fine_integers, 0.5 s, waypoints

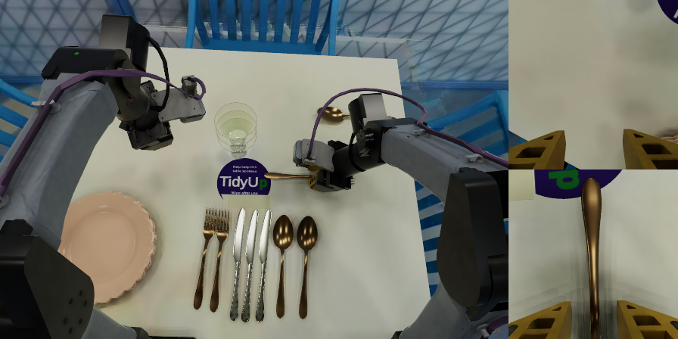R 361 -99 26, 5 53 -85, 100 -8 0, 26. L 399 213 160, 26 -2 -97, -90 -36 -23, 34. Camera 93 25 698, 38 1 -92, 2 -100 0
36091,-9948,2560,-19888,-18323,-5761,2597,39942,21335,16020,-24639,16912,-3360,3418

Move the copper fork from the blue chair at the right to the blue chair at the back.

36117,-10066,2488,-19955,-18372,-5709,0,39927,21329,16020,-24642,16913,-3363,3466
